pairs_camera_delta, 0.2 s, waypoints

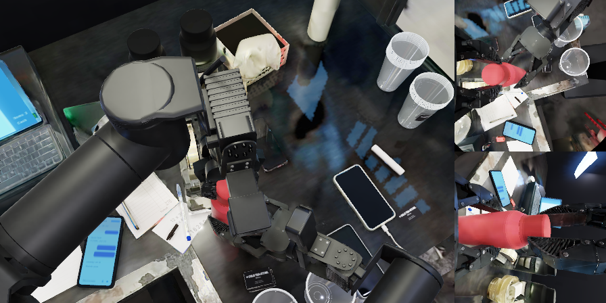R -9 99 755, -82 -33 46, 52 -77 38, 60. L 1 63 668, -1 44 90, -98 19 -11, 46. Camera 889, 0 -44 -90

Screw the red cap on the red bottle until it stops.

R: position x=+0 y=-1 z=+0 rotation rx=+0.2 ry=-0.1 rz=+0.2 grip=-15 | L: position x=-1 y=+2 z=+4 rotation rx=-0.1 ry=+13.1 rz=+25.6 grip=-14
